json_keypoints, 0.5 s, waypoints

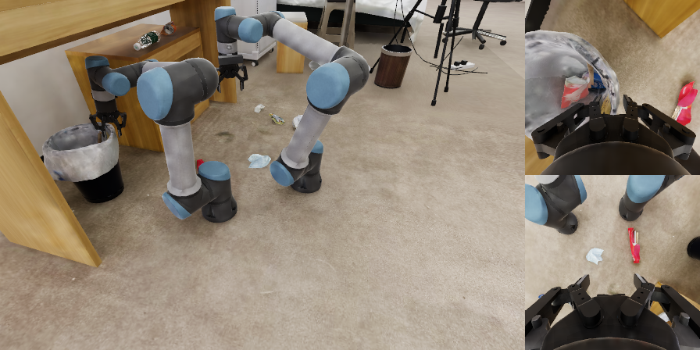R 261 40 406, 0 0 -100, 18 98 0, 85. L 349 542 271, 0 13 -99, 0 -99 -13, 42. Camera -853 399 885, 71 -32 -63, -41 -91 0
{"right": {"points": [260.7, 40.0, 526.2, 251.3, -11.6, 406.3, 270.0, 91.6, 406.2]}, "left": {"points": [349.0, 526.4, 389.9, 348.7, 510.7, 266.9, 348.9, 572.6, 274.9]}}

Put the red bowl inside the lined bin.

{"right": {"points": [260.7, 39.9, 526.0, 251.3, -11.6, 406.0, 270.0, 91.3, 406.0]}, "left": {"points": [349.1, 515.1, 467.1, 348.9, 479.4, 341.1, 349.1, 583.0, 355.2]}}
